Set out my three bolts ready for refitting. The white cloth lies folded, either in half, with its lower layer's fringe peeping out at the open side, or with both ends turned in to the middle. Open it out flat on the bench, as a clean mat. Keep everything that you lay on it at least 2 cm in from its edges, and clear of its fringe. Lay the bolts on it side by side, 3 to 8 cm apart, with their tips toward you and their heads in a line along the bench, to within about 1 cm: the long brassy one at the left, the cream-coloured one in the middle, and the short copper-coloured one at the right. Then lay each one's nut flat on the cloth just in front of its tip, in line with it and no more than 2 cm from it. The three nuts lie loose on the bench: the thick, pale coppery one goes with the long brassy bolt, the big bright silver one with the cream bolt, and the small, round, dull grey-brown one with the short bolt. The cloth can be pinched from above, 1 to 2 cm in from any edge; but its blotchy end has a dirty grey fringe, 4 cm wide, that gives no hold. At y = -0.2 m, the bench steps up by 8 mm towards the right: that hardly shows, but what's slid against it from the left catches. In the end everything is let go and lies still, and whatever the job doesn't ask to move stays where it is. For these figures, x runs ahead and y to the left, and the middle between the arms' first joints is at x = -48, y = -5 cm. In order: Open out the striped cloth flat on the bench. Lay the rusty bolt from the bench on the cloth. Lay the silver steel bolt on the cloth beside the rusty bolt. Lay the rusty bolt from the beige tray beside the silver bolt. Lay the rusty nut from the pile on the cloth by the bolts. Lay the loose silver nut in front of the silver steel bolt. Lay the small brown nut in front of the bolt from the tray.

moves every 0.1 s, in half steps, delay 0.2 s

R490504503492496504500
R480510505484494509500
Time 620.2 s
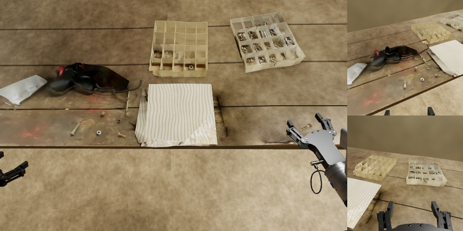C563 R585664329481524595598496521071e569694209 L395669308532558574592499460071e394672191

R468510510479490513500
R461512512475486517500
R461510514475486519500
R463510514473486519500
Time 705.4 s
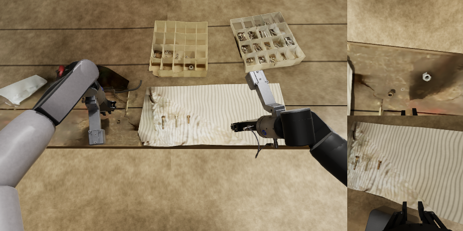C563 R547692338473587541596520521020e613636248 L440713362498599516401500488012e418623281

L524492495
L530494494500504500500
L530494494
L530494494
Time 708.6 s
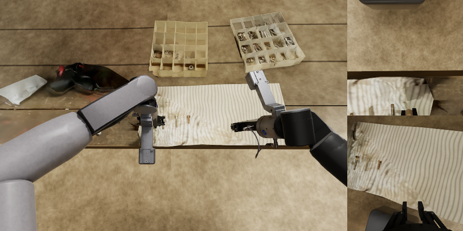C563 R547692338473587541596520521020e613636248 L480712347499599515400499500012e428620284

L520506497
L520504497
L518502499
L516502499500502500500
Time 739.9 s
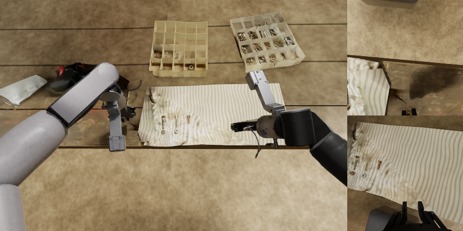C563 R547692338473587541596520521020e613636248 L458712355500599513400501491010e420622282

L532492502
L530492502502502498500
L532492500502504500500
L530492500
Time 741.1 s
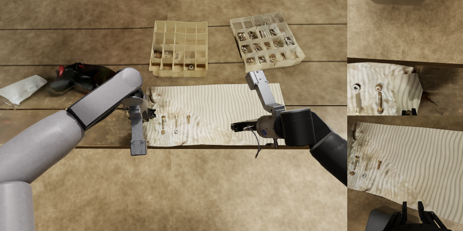C563 R547692338473587541596520521020e613636248 L475712353503599516400504495010e426622284

L526494501
L524494503
L528496500502502498500
L530494500
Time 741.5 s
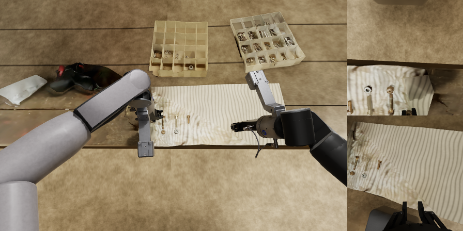C563 R547692338473587541596520521020e613636248 L480712353504599516400504496010e428623284

L530494500504502498500
L532494500
L530494500
L532494500502502500500
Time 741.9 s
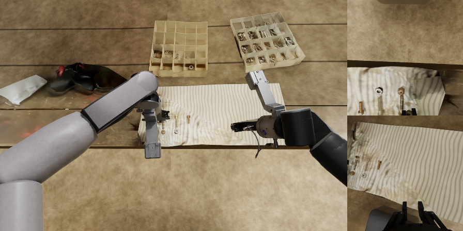C563 R547692338473587541596520521020e613636248 L486712352505598518400506497010e431624285

L524494503
L524494501502502500500
L526494501504502498500
L530494500
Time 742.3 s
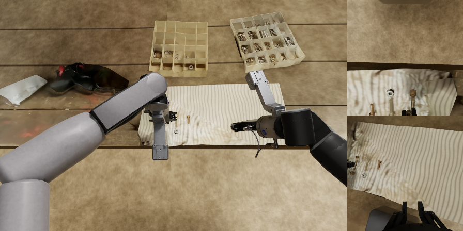C563 R547692338473587541596520521020e613636248 L492712351506598518400506499010e434624285

L530496500
L532494500502502500500
L530494500
L530494500504502498500
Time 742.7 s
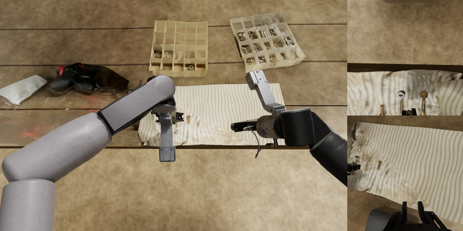C563 R547692338473587541596520521020e613636248 L498712351507598519400507501010e437625286

L524494501
L522498501
L524502501
L522504503
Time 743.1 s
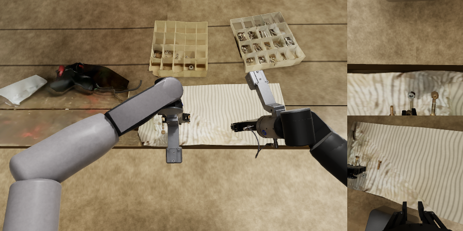C563 R547692338473587541596520521020e613636248 L503712350508598520400508502010e440625286

L518502503502502500500
L516500503
L514500501
L514502501e504514500
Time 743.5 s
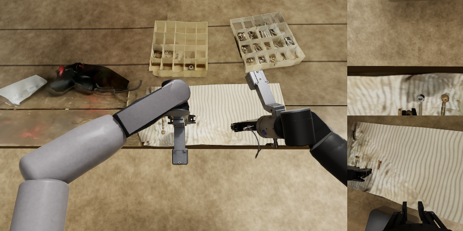C563 R547692338473587541596520521020e613636248 L507714350508597521400508503010e443627286

L512502503502500498500e502514500
L514500501
L510498503
L510498503
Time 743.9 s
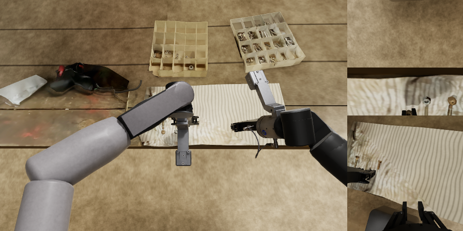C563 R547692338473587541596520521020e613636248 L509715349509597521400509503010e444628286

L508498504
L508498504504500500500
L510498503
L508498502
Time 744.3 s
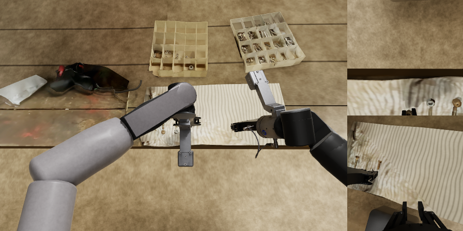C563 R547692338473587541596520521020e613636248 L511715349509597522400509503010e446629286

L502500504
L498502506
L498506504
L498506504
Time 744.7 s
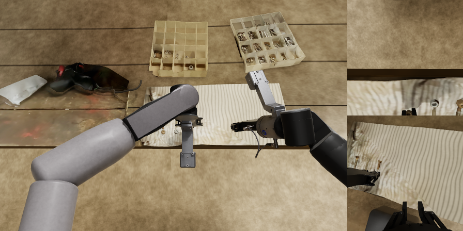C563 R547692338473587541596520521020e613636248 L512716349509597522400509504010e446629286

L498506504
L498502506e500514498
L498500504e498512498
hold
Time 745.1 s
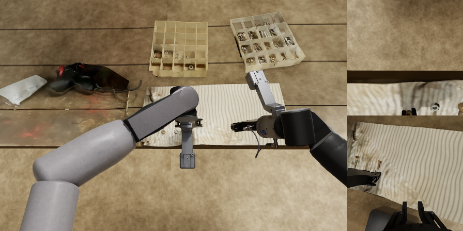C563 R547692338473587541596520521020e613636248 L512718349509597523400508504010e446631286

L496494504
L498494504
L498494506
L498496504
L498496504
hold
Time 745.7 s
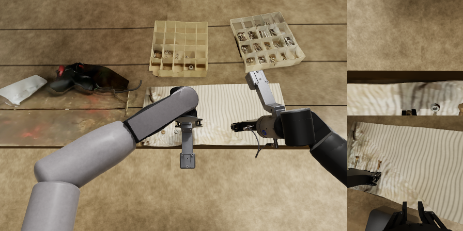C563 R547692338473587541596520521020e613636248 L512718349509597522400509503010e446632285

hold
hold
hold
L500488500500500500514
L500476500500500500511
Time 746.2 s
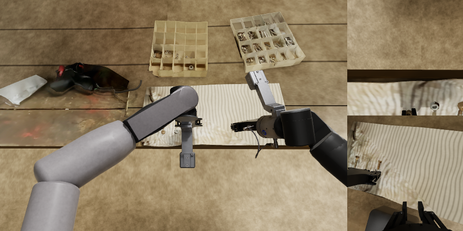C563 R547692338473587541596520521020e613636248 L512718349509597522400509503010e446631285

L502478500500500498507
L498478498
L492476498
L490472501
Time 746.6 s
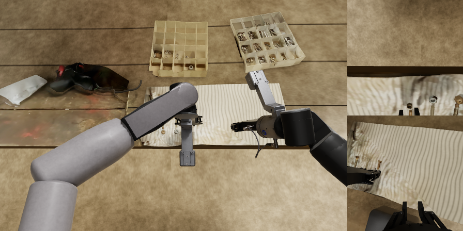C563 R547692338473587541596520521020e613636248 L511714349509597522400509503020e445629286

L488472501
L490472499
L490472501
L490472499
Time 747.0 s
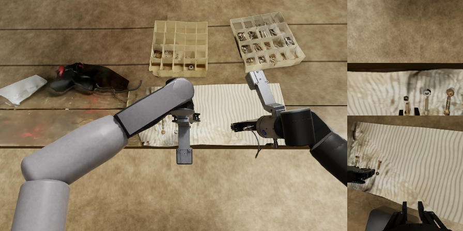C563 R547692338473587541596520521020e613636248 L509708350509597523400509503020e442627286

L490478499
L486480499
L482482499
L478482501e484474499
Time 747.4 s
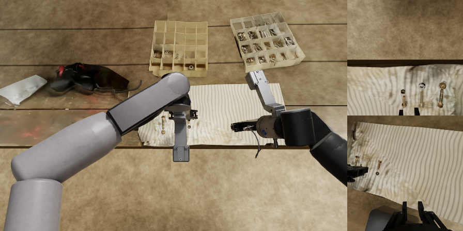C563 R547692338473587541596520521020e613636248 L506703350509597523400509503020e439624286

L478482499e484472499
L472482504
L474482501
L476484499
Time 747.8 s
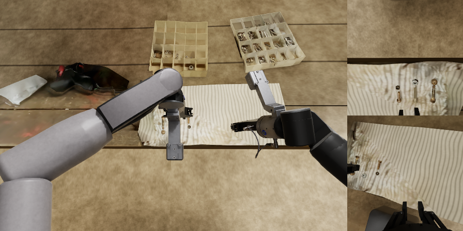C563 R547692338473587541596520521020e613636248 L502699350510597523400509503020e435620285

L478484499
L486490499e494482498
L496496498e500486498
hold
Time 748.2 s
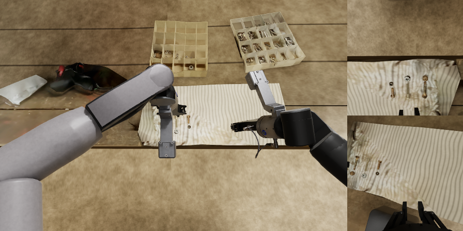C563 R547692338473587541596520521020e613636248 L498696350510597522401510503020e432618285

hold
L502502498
hold
hold
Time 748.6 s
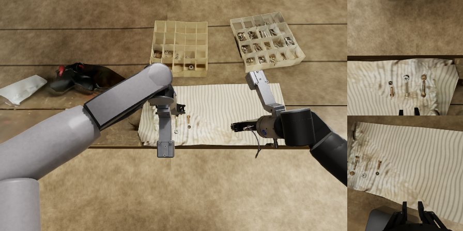C563 R547692338473587541596520521020e613636248 L498696350510597523400509503020e431616285

hold
hold
hold
hold
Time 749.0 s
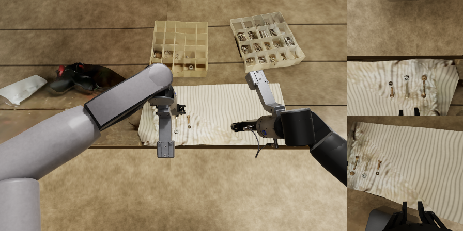C563 R547692338473587541596520521020e613636248 L498696350510597522400509503020e431616285

hold
hold
hold
hold
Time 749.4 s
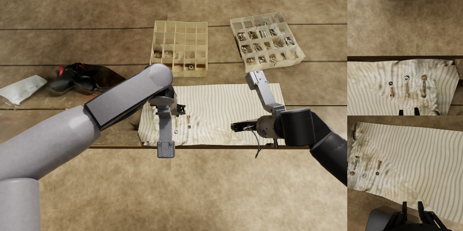C563 R547692338473587541596520521020e613636248 L498696350510597522400509503020e431616285

hold
hold
hold
hold
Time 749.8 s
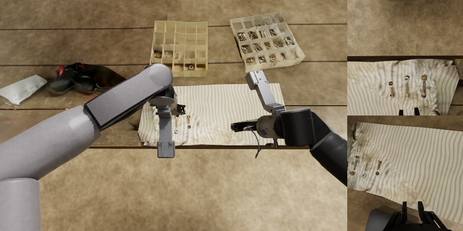C563 R547692338473587541596520521020e613636248 L498696350510597522400509503020e431616285

done
